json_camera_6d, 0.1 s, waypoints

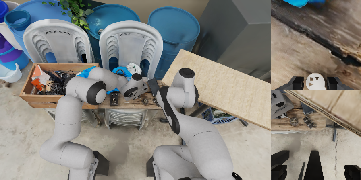R 228 60 955, -1 49 87, 100 1 1, 78. L 8 57 1304, -1 52 85, 87 -41 26, 32. Camera 1180, 2 -50 -87
{"right": {"position": [0.228, 0.060, 0.955], "rotation": [0.008, -0.872, 0.489, 1.000, 0.012, 0.005], "gripper": 0.078}, "left": {"position": [0.008, 0.057, 1.304], "rotation": [-0.486, -0.750, 0.449, 0.874, -0.410, 0.262], "gripper": 0.032}}

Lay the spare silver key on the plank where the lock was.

{"right": {"position": [0.228, 0.060, 0.955], "rotation": [0.008, -0.872, 0.489, 1.000, 0.012, 0.005], "gripper": 0.078}, "left": {"position": [-0.001, 0.064, 1.308], "rotation": [-0.475, -0.765, 0.434, 0.880, -0.401, 0.255], "gripper": 0.030}}
